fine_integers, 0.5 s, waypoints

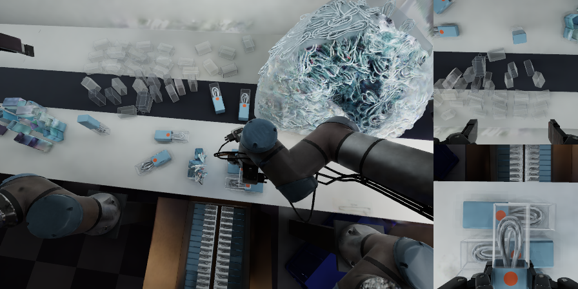R 236 -62 64, 0 0 -100, 0 100 0, 42. L 379 535 420, 48 0 -88, 0 100 0, 87. Camera 84 -8 754, 30 9 -95, 12 -99 -6
23580,-6187,6433,66,31409,-48,4215,37859,53468,41973,-33,26399,-22,8746

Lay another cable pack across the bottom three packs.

23558,-6302,5041,89,31427,-75,5596,37860,53466,41975,-32,26399,-22,8754
